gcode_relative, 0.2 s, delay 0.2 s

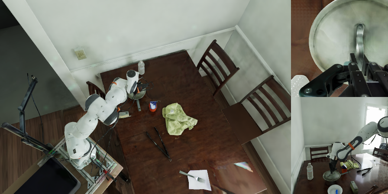R 674 61 122, 16 9 -98, -95 29 -13, 14. Camera 60 -588 1692, 34 29 -89, 64 -76 0

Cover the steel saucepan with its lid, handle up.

G91 G1 X0.8 Y0.6 Z-0.1 A0.3 B0.2 C0.0 S41.7
